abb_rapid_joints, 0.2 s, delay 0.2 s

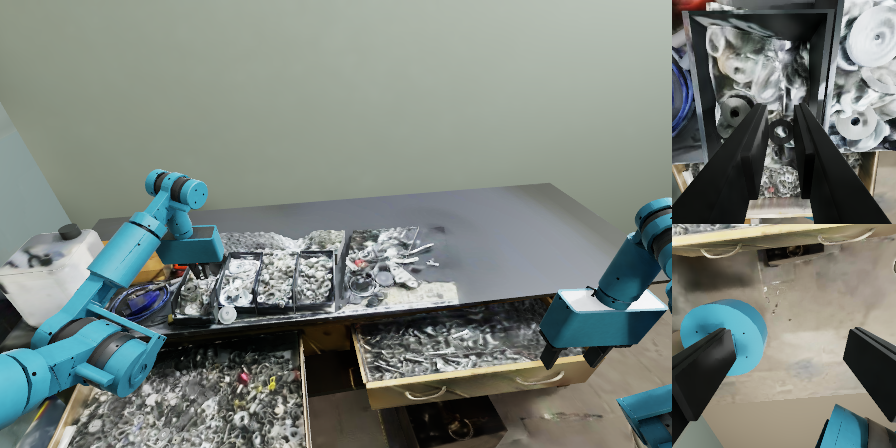R joints 148 -70 59 112 71 -142 -115, 376 -416 182, -1 -1 -100, 4 -100 1, 72. L joints -140 -95 111 -64 -9 104 -26, 667 350 112, 17 2 -99, 8 -100 -1, 16. Torso joints 208. Base. Camera 54 -2 707, 81 0 -58, 0 -100 0
T_ROB_R: MoveAbsJ [148.1,-70.3,59.4,112.4,70.6,-142.0,-115.3], vmax, fine, tool0;
T_ROB_R: g_MoveTo 72.0;
T_ROB_L: MoveAbsJ [-140.3,-94.9,111.4,-64.3,-9.4,104.2,-26.1], vmax, fine, tool0;
T_ROB_L: g_MoveTo 15.7;
Set_torso [208.2];
Set_base [0.0,0.0,0.0];

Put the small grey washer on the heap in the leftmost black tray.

T_ROB_L: MoveAbsJ [-142.4,-94.9,111.4,-59.7,-10.2,101.2,-25.3], vmax, fine, tool0;
T_ROB_L: g_MoveTo 14.7;
